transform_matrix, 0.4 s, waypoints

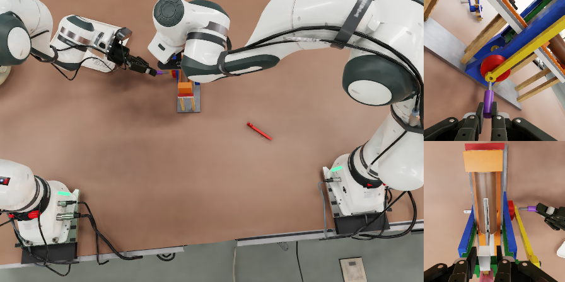R 424 20 221, 37 -3 -93, 7 100 0, 30. L 458 153 49, -42 -84 -35, -70 6 71, 14. Camera -210 -24 1088, 33 -2 -94, -9 -100 -1
right matrix: -0.926 0.069 0.371 0.424 0.062 0.998 -0.030 0.020 -0.373 -0.004 -0.928 0.221; gripper: 0.030
left matrix: 0.572 -0.705 -0.420 0.458 -0.544 0.058 -0.837 0.153 0.614 0.707 -0.350 0.049; gripper: 0.014

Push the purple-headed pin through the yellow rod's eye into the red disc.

right matrix: -0.926 0.070 0.372 0.424 0.063 0.998 -0.030 0.020 -0.373 -0.004 -0.928 0.222; gripper: 0.000
left matrix: 0.577 -0.703 -0.416 0.459 -0.542 0.051 -0.839 0.148 0.611 0.710 -0.351 0.048; gripper: 0.000
